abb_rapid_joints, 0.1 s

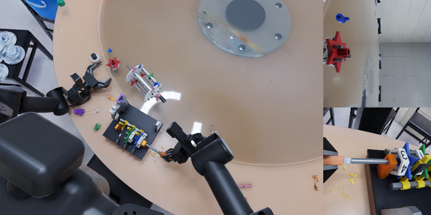R joints -56 -72 84 -121 -37 41 61, 224 -207 113, -45 47 -76, 86 1 -51, 14. L joints -13 46 -68 -61 50 -59 15, 446 300 61, 97 -23 -1, -23 -97 -1, 107. Camera 162 -221 1010, 26 16 -95, 52 -85 0
T_ROB_R: MoveAbsJ [-55.8,-72.1,84.0,-121.4,-36.6,41.0,60.9], vmax, fine, tool0;
T_ROB_R: g_MoveTo 14.1;
T_ROB_L: MoveAbsJ [-13.3,46.0,-68.4,-60.8,49.7,-59.0,14.6], vmax, fine, tool0;
T_ROB_L: g_MoveTo 106.5;

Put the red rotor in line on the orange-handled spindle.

T_ROB_R: g_MoveTo 0.0;
T_ROB_L: MoveAbsJ [-14.0,45.3,-68.2,-60.4,50.3,-58.4,14.3], vmax, fine, tool0;
T_ROB_L: g_MoveTo 105.9;
